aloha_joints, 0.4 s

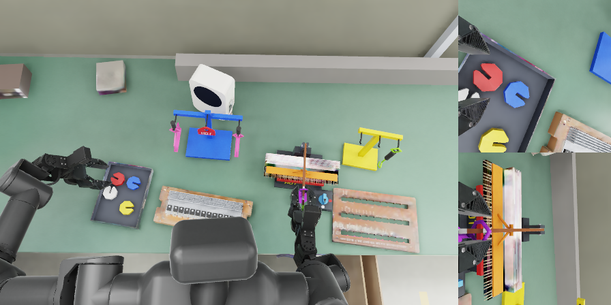R joints 50 -21 -3 -140 -25 18 -22, 342 -294 121, 90 -10 -43, -11 -99 0, 33. L joints -7 70 -20 -87 18 7 -63, 404 397 71, 18 -53 -83, -95 -31 0, 60. Camera 0 -30 1278, 38 -1 -92, 1 -100 1
[-0.122, 1.215, -0.348, -1.512, 0.309, 0.121, -1.103, 0.56, 0.876, -0.366, -0.051, -2.451, -0.430, 0.313, -0.390, 0.31]

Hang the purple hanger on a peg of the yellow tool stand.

[-0.122, 1.215, -0.348, -1.512, 0.309, 0.121, -1.103, 0.57, 1.099, -0.378, -0.020, -2.466, -0.359, 0.108, -0.392, 0.00]
